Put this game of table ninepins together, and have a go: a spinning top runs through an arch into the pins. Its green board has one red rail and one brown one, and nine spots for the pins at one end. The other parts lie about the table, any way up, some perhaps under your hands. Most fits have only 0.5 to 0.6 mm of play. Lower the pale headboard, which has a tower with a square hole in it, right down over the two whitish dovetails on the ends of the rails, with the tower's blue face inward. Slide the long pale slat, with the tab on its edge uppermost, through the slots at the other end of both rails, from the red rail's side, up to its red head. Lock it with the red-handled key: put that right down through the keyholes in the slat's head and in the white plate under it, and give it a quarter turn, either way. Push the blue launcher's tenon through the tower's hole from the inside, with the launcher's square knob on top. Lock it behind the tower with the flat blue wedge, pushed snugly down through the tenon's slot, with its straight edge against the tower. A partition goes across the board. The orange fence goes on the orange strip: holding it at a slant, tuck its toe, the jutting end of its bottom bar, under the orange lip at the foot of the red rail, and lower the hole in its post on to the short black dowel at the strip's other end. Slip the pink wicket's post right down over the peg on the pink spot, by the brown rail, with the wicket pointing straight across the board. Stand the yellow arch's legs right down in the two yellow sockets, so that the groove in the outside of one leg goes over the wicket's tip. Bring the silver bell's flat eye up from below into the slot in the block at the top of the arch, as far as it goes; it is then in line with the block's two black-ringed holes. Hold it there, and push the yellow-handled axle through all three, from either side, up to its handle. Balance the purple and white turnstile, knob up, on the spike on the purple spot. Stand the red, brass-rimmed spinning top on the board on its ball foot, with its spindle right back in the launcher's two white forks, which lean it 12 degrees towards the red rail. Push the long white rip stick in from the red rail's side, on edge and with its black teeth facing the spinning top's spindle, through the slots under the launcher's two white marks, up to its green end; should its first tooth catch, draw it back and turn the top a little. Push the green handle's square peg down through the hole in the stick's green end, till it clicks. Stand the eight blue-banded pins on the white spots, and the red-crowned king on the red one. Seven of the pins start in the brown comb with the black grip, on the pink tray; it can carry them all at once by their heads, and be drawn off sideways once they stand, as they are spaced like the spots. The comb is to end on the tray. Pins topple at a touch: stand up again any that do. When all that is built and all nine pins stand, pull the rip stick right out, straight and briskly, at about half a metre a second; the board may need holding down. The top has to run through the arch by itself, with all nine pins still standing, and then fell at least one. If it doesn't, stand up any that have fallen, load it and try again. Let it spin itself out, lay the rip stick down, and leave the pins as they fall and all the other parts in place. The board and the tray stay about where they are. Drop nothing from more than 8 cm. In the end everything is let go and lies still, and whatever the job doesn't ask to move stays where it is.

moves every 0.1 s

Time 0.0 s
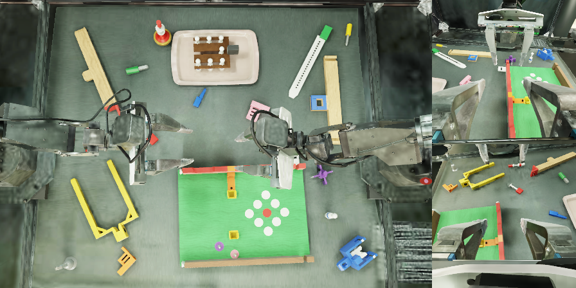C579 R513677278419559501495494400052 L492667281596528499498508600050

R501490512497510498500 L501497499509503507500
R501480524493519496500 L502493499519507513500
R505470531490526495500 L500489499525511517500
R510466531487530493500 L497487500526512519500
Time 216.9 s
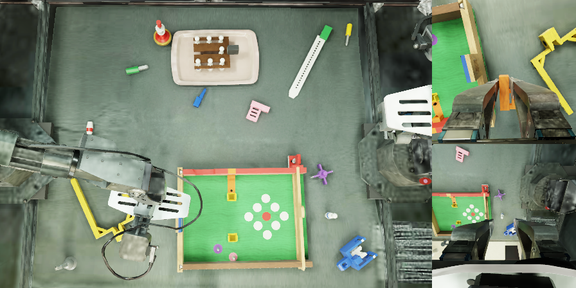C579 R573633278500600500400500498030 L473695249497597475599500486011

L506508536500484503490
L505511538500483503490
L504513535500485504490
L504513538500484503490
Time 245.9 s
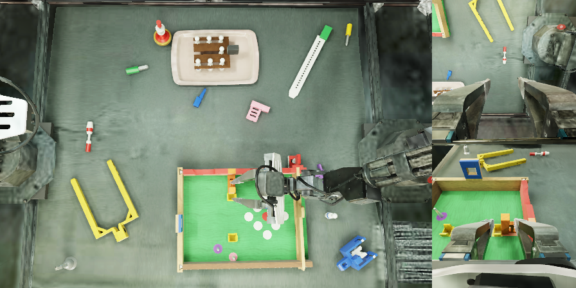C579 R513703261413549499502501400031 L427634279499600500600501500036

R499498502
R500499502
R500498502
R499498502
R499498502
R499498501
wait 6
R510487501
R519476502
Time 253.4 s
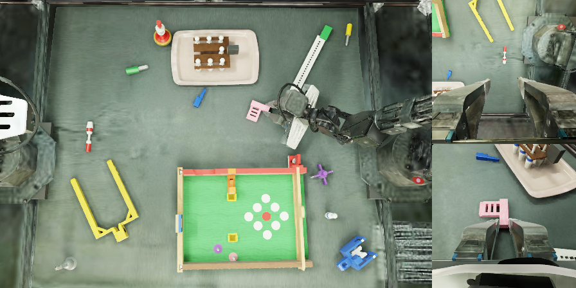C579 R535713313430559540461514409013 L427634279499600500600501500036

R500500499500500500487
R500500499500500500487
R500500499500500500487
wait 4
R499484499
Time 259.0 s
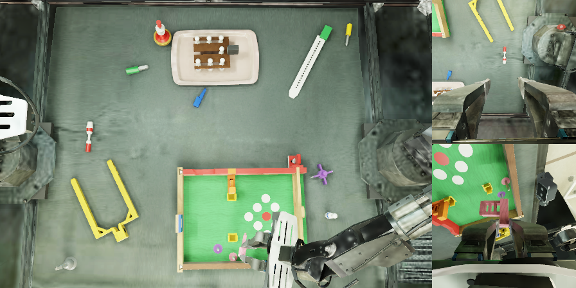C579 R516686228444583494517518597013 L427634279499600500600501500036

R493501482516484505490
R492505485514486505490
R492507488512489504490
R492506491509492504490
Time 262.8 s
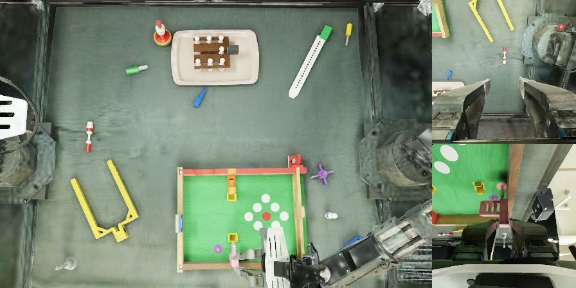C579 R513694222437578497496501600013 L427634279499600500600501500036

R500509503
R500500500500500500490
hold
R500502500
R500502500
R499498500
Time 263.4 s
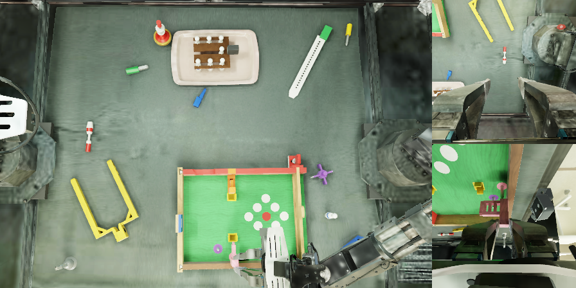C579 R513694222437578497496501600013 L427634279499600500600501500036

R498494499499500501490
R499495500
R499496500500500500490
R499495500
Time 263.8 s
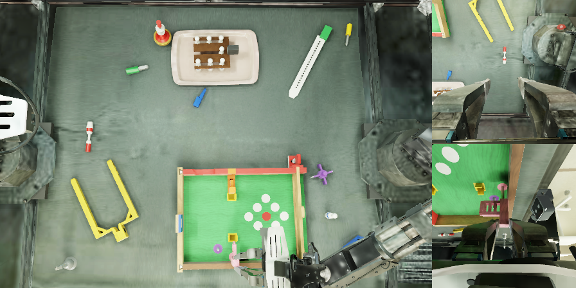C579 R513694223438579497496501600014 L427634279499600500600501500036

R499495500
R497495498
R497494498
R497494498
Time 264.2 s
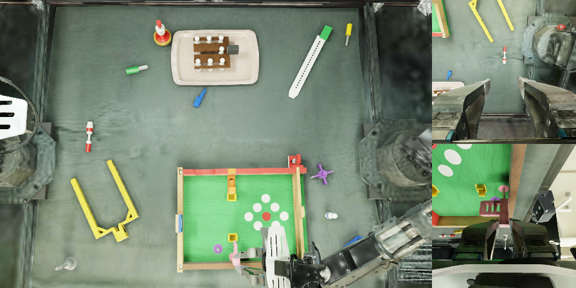C579 R513694223439579498497500600014 L427634279499600500600501500036

R497494498
R497494498
R497495498
R498497499
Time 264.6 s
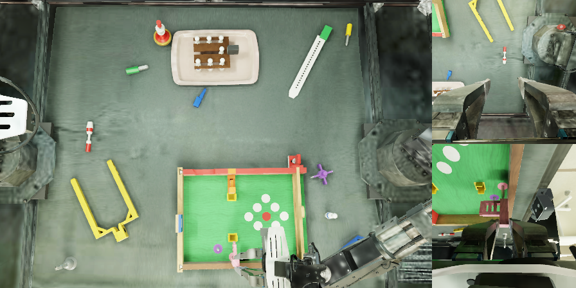C579 R513693222438578497496501600014 L427634279499600500600501500036

hold
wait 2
R500503500
R500506500501501499490
R500509500
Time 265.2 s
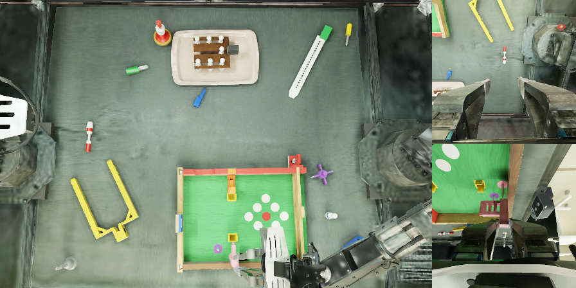C579 R513693222438578497496501600014 L427634279499600500600501500036

R501511500501501498490
R502510499
R502508499
R502508499
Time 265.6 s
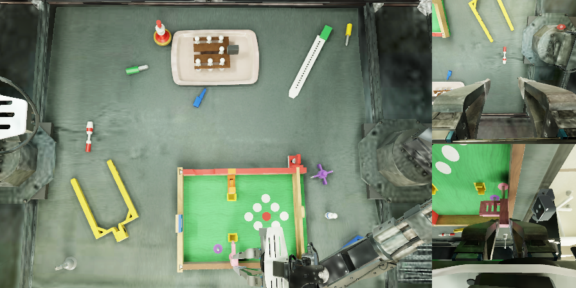C579 R512694223438578498497500600014 L427634279499600500600501500036

R501507500
R502508500
R502508499
R502508499
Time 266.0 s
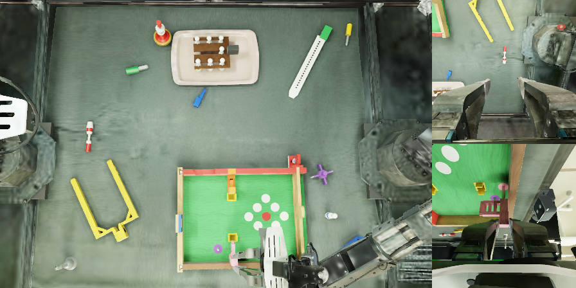C579 R512694223438578498497500600014 L427634279499600500600501500036

R502508499
R502507500
R502507500
R500500500500500500490
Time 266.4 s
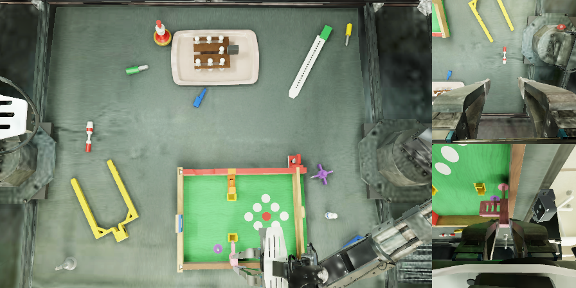C579 R512694223438578498498500600014 L427634279499600500600501500036

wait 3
R502502498
R503504498
R503505499
R503505499
R504506499
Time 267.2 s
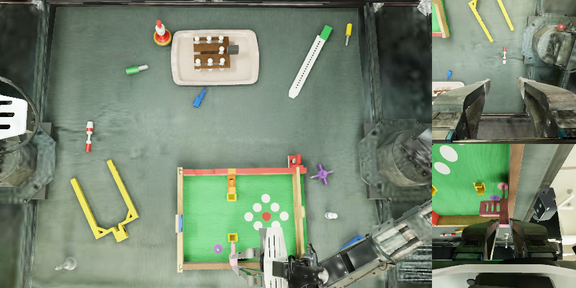C579 R512694223437578498498501600014 L427634279499600500600501500036

R504506499
R504507499
R504507499
R504506499
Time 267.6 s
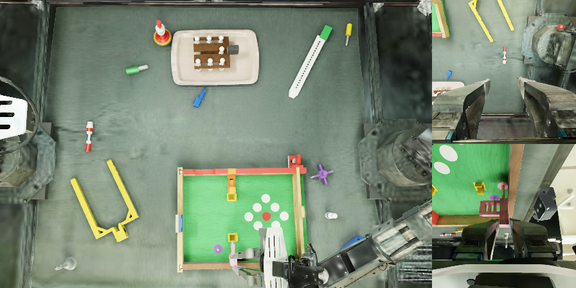C579 R512694223437578498498501600013 L427634279499600500600501500036

R504507499
R504507499
R504507499
R504508499
R504508499
R504510499
R505513499501499498490
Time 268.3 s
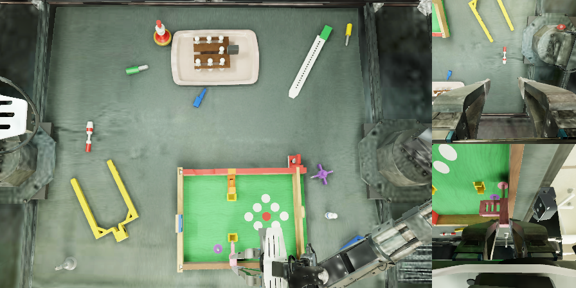C579 R512694223437577499498500600013 L427634279499600500600501500036

R505517500501499497490
R500500500500500500490
R500500500
R501502500
R501502500
R500498500
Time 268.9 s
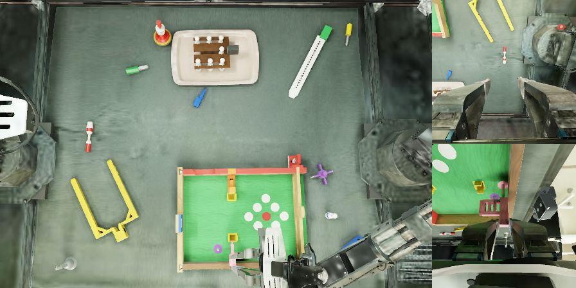C579 R511694223437577498498500600013 L427634279499600500600501500036

R499494499500500501490
R499494499
R500496499500499500490
R501496499
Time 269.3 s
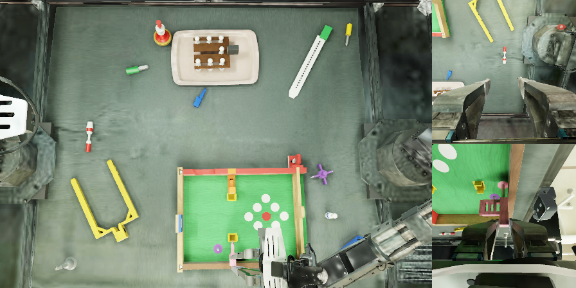C579 R511694223437577498498500600013 L427634279499600500600501500036

R500496499
R499495500
R499495500
R499495499
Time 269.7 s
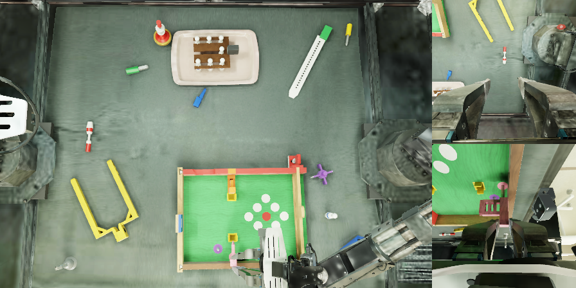C579 R512694222437578498498500600013 L427634279499600500600501500036

R499496500
R499497500
R499498499
hold
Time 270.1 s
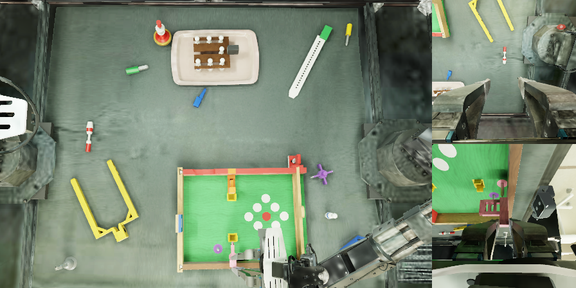C579 R511693222437577498497501600013 L427634279499600500600501500036

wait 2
R503503501501500501490
R505506502
R507509503502500500490
R509511503
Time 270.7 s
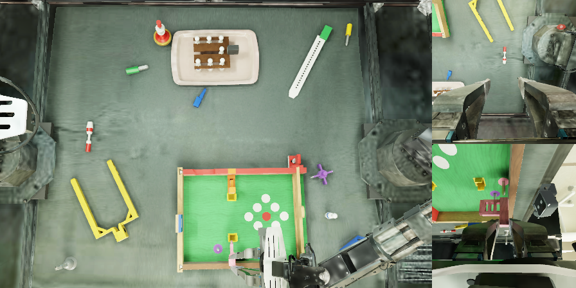C579 R511693223435576499498500600013 L427634279499600500600501500036

R509512502502499500490
R509513503503499500490
R507510502502500502490
R504507500501500503490
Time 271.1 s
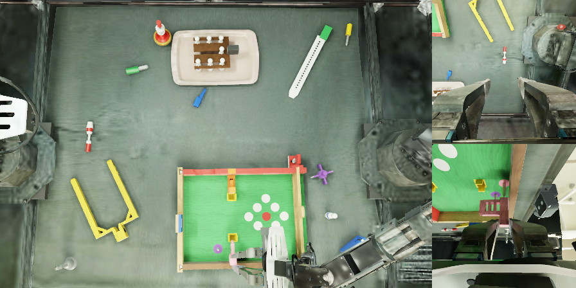C579 R512693223432573499499500600013 L427634279499600500600501500036

R505508500
R506509501
R506510502
R506510502
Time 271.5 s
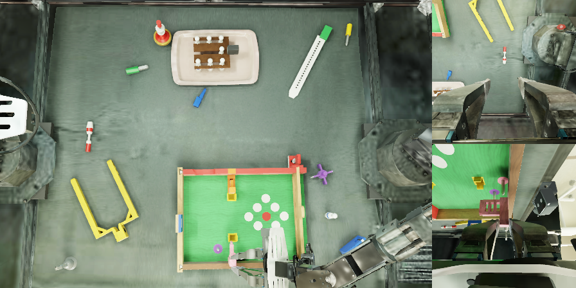C579 R511693223430572499498500600013 L427634279499600500600501500036

R506510502
R506510502
R505508502
R503505501
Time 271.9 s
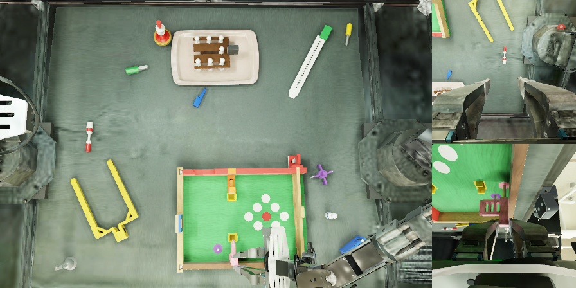C579 R513695223431573499498499600013 L427634279499600500600501500036

R502503500
hold
hold
hold
R500502500
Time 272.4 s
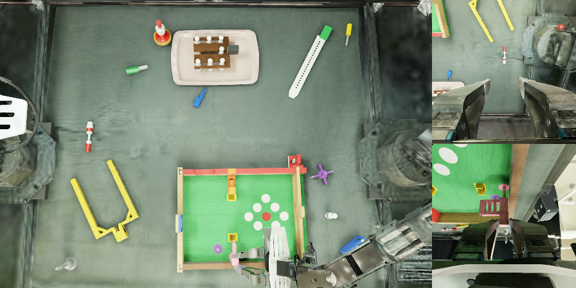C579 R513695223432573499498499600013 L427634279499600500600501500036

R500503501
R499505501
R500505501
R500506501
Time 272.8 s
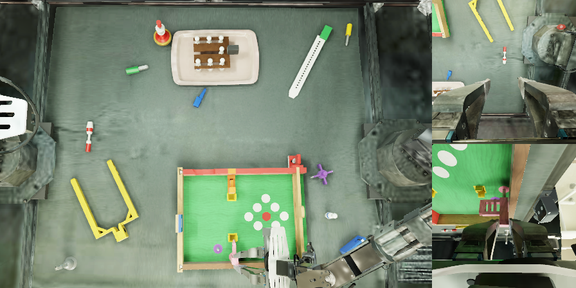C579 R513697223432573500498499600013 L427634279499600500600501500036

R500505501
R499505501
R500505501
R500505501
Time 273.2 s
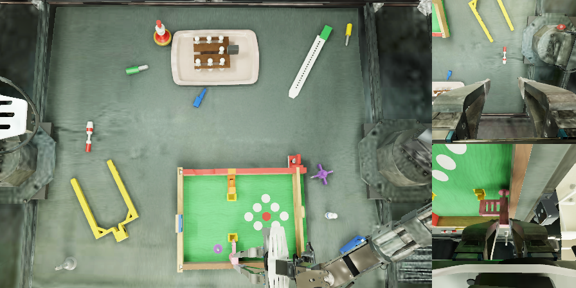C579 R513698223432573500498499600013 L427634279499600500600501500036

R500505501
R500505501
R499505501
R499505501
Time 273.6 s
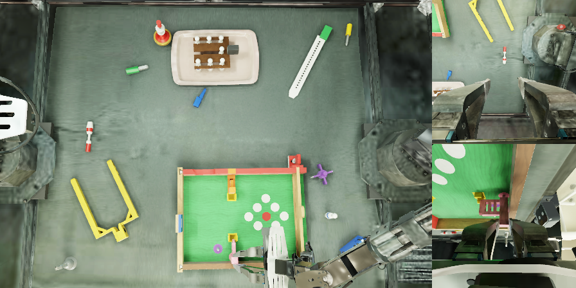C579 R513700223432573500498499600013 L427634279499600500600501500036

R499505501
R500504501
R500504501
R500505501
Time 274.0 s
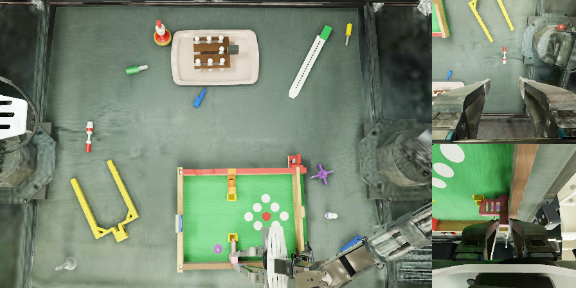C579 R513701223432573500498499600013 L427634279499600500600501500036

R499505501
R499505501
R500505500
R500503500
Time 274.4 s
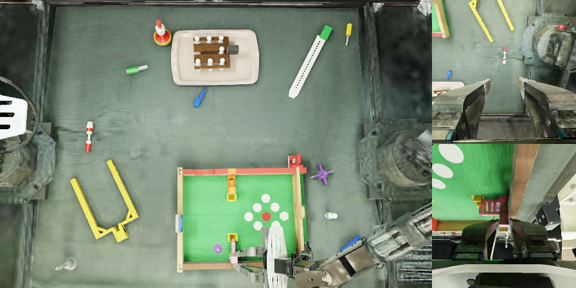C579 R513701223431572500498499600013 L427634279499600500600501500036

R500502500
hold
R500502500
hold
R500501500
hold
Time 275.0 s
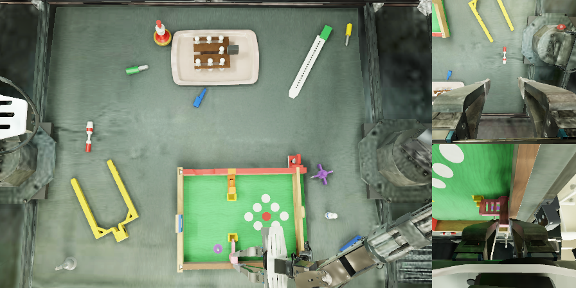C579 R513701223431572500498499600013 L427634279499600500600501500036

hold
R500500500
hold
R499499500
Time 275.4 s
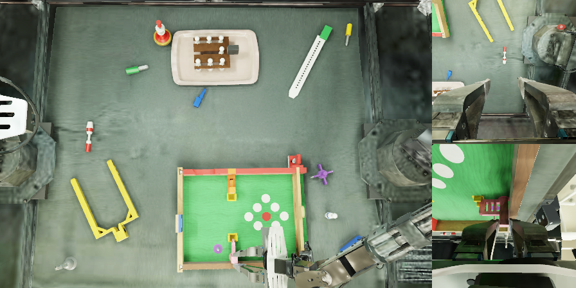C579 R513701223431573500498499600013 L427634279499600500600501500036

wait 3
R499500501
hold
R499499501
R500500501
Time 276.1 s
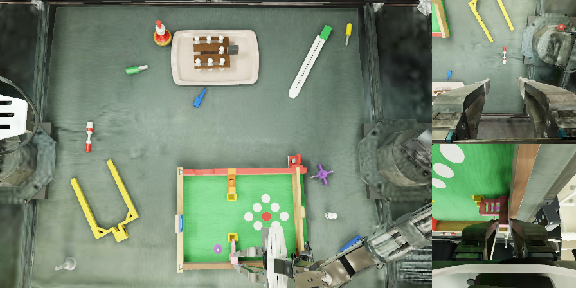C579 R513701223431573500498499600014 L427634279499600500600501500036

R501500501
R501500500
hold
R501501499
R500501499
hold
R499500498
hold
R499500499
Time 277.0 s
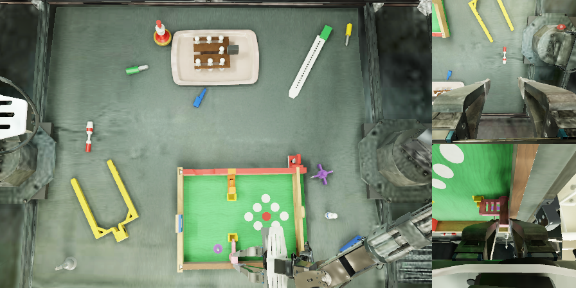C579 R513701223432573500498499600014 L427634279499600500600501500036

hold
R498501500
hold
R498500501
R498499501
R499499501
hold
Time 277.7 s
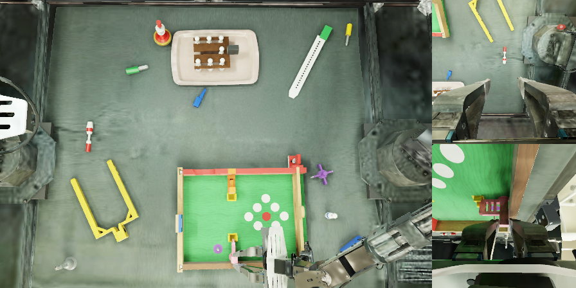C579 R513701223432573500498499600014 L427634279499600500600501500036

R500499501
hold
R500499502
R501499502
R501498501
R501498501
R501499501
R501500500
hold
R501500499
hold
R500500498
R500501498
R499501498
R499502498
R499503499
R499503499
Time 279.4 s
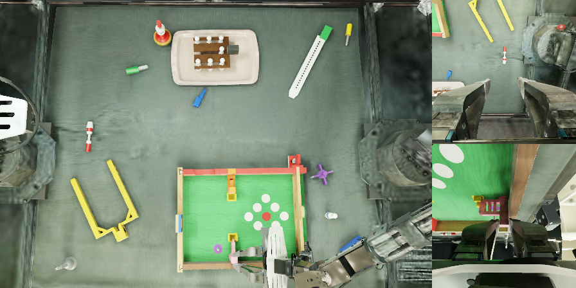C579 R513701223432573500498499600014 L427634279499600500600501500036

R499502500
R499501500
R499501500
R499501500
R500501500
R500500501
hold
R500499501
R501499500
hold
R502500500
hold
R502501500
R502501500
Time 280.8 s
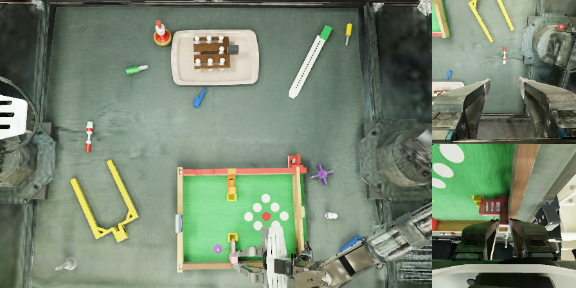C579 R513701223431573500498499600014 L427634279499600500600501500036

R502502500
R502502499
R502502499
R501502499
R501502498
R500502498
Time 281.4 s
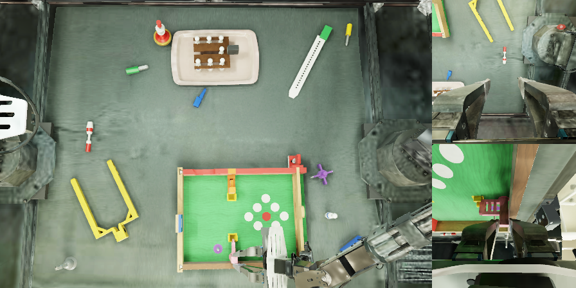C579 R513701223431573500498499600014 L427634279499600500600501500036

R500502498
R499502498
R499502499
R499502499
R499501499
R498500500
hold
R498500501
R499500501
hold
R499500502
R500500501
